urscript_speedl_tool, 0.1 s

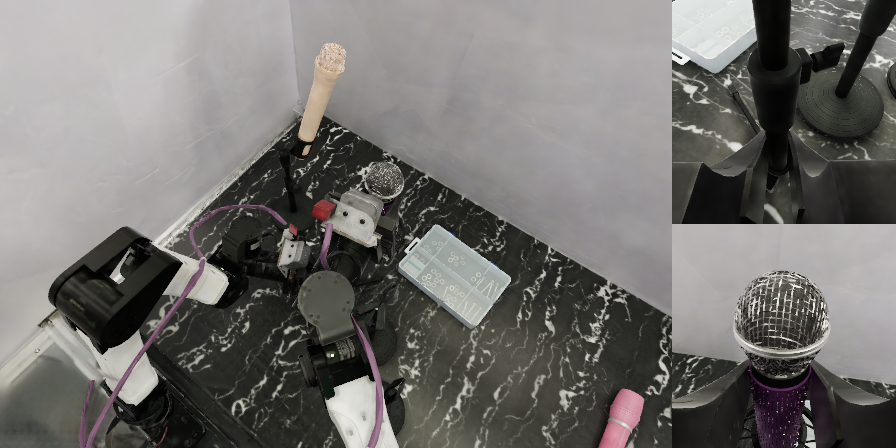R 67 482 311, 46 -20 86, 88 -4 -48, 40. L -8 771 292, 98 12 -16, -16 -3 -99, 13. Camera 853, 0 87 49, 100 0 0

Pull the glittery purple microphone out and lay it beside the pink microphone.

speedl(in_tool([0.063, 0.001, 0.030, 0.01, -0.03, -0.04]), a=5) # right
rq_move(255) # right
speedl(in_tool([0.009, -0.004, -0.002, 0.01, 0.03, 0.01]), a=5) # left
rq_move(255) # left
